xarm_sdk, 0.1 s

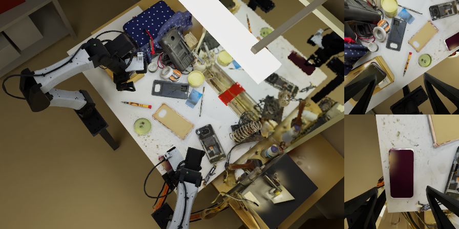R 151 -140 75, 0 33 -95, 100 -5 -2, 97. L 223 250 179, 29 -28 -92, -53 -84 9, 98. Camera 22 -255 1338, 19 24 -95, 79 -62 0
right.set_servo_cartesian([150.9, -140.1, 75.1, -179.0, -19.0, 86.7])
right.set_gripper_position(844)
left.set_servo_cartesian([223.1, 249.6, 179.1, 174.6, -22.8, -30.2])
left.set_gripper_position(846)

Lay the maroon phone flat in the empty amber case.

right.set_servo_cartesian([150.8, -140.1, 74.8, -179.1, -19.1, 86.8])
right.set_gripper_position(850)
left.set_servo_cartesian([227.1, 273.1, 210.1, 177.3, -21.2, -24.6])
left.set_gripper_position(850)
